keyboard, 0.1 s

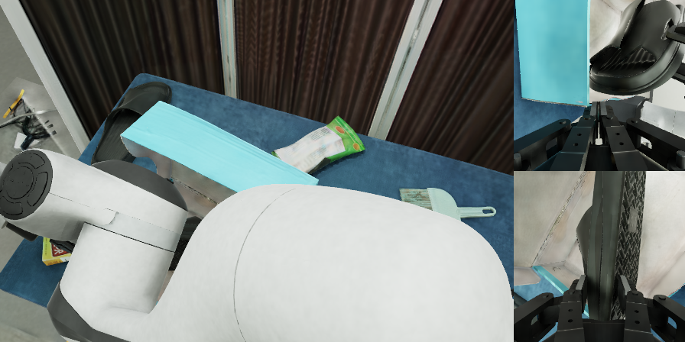R -165 685 316, 17 94 28, 3 28 -96, 30. L -259 741 293, 77 53 -36, 49 -85 -21, 1. Camera 859, 0 84 54, 100 0 0

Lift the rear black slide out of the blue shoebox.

R> a1 r3 x30 L> x1
